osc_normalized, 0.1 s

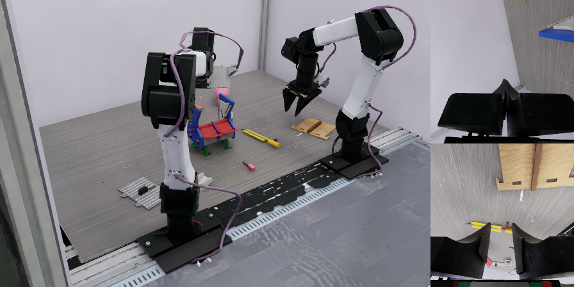R 237 -281 82, 13 -4 -99, -98 -14 -12, 35. L 346 100 244, 82 -28 -50, -43 26 -86, 0. Camera -726 720 745, 71 -50 -50, -58 -82 0

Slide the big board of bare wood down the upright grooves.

[-0.046, -0.059, -0.017, -0.049, 0.009, 0.021, 0.24, -0.001, -0.002, 0.005, 0.000, 0.000, 0.000, 1.00]
